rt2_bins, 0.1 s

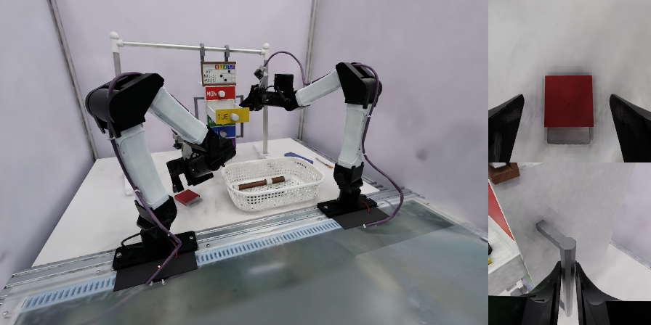R 448 -80 286, 72 70 1, 70 -72 0, 12. L 230 203 66, 75 43 -50, 50 -87 -1, 89. Camera -499 243 456, 86 -30 -40, -33 -94 0

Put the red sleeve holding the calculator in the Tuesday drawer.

0 128 128 128 128 128 128 255 129 127 124 127 128 128 0
